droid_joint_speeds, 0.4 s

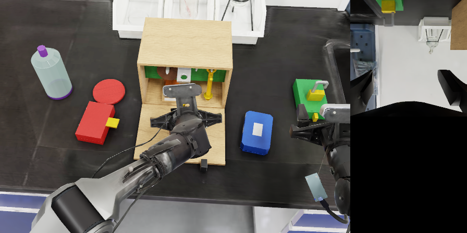R joints 0 90 -46 -1 -22 1, 461 -306 221, 96 -1 -27, 1 100 -1, 88. L joints -43 139 -118 48 50 -76, 520 -1 97, 73 10 -67, -15 99 -1, 11. Camera 17 -17 816, 56 4 -82, 7 -100 0

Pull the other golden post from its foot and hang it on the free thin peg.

[0.01, -0.02, 0.03, 0.02, -0.01, -0.01, 0.00, 0.00, 0.00, 0.01, 0.00, -0.01, 0.00, 1.00]
